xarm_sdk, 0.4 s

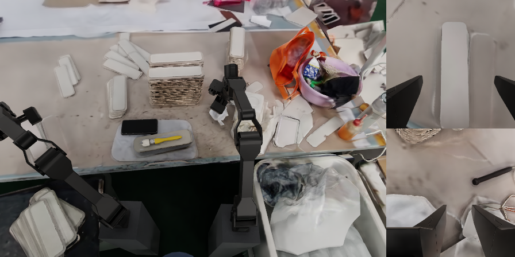R 564 -177 75, 51 10 -85, 77 -50 40, 30. L 308 657 145, 38 30 -87, 63 -78 0, 86. Camera -180 -38 947, 54 0 -84, 3 -100 2
right.set_servo_cartesian([563.8, -177.1, 75.4, 154.8, -19.2, 65.8])
right.set_gripper_position(297)
left.set_servo_cartesian([308.0, 657.5, 145.3, 179.8, -29.1, 38.9])
left.set_gripper_position(850)

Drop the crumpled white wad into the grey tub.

right.set_servo_cartesian([551.4, -171.8, 83.8, 157.2, -21.0, 48.9])
right.set_gripper_position(850)
left.set_servo_cartesian([308.0, 657.5, 145.3, 179.7, -29.1, 38.9])
left.set_gripper_position(849)
